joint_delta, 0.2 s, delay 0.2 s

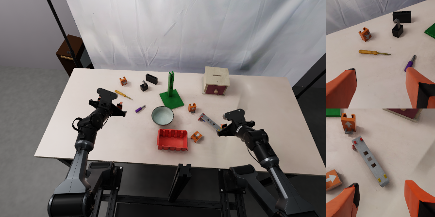R joints 10 45 -28 -3 39 -11, 213 -268 194, 64 6 -76, 28 -95 16, 54. L joints 2 51 -34 -25 27 43, 284 275 249, 82 -12 -56, -26 -95 -17, 58. Camera -193 48 943, 54 0 -84, 2 -100 2

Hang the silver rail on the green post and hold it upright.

R515639408489565453499 L509670387399544645499
